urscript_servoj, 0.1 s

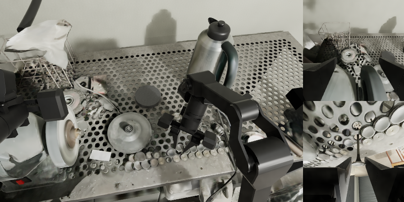R joints 5 117 86 -84 -22 36, 275 -141 62, -43 33 -84, -58 -81 -2, 23. L joints -1 69 78 -42 1 -1, 359 219 314, 83 -3 -56, -3 -100 1, 86. Camera 65 -5 666, 56 -10 -82, -17 -99 1
servoj([0.0880, 2.0366, 1.4960, -1.4678, -0.3787, 0.6216]) # right
rq_move(188) # right
servoj([-0.0258, 1.2090, 1.3563, -0.7404, 0.0092, -0.0101]) # left
rq_move(0) # left

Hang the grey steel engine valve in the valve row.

servoj([0.0764, 2.0809, 1.4918, -1.4407, -0.3831, 0.6050]) # right
rq_move(255) # right
